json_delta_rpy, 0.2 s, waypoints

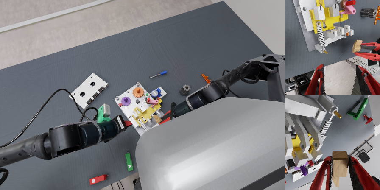R 248 -50 167, 1 73 -68, -65 52 55, 18. L 274 95 245, 5 -60 -79, 6 -79 61, 36. Camera 169 76 773, 34 -15 -93, -40 -91 0

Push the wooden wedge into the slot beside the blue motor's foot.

{"right": {"position": {"x": 1.8, "y": 32.7, "z": 16.2}, "rotation": {"roll": 3.3, "pitch": -2.6, "yaw": 5.8}, "grip": 0.00}, "left": {"position": {"x": -0.8, "y": -45.5, "z": 0.7}, "rotation": {"roll": -2.8, "pitch": 1.0, "yaw": -2.0}}}
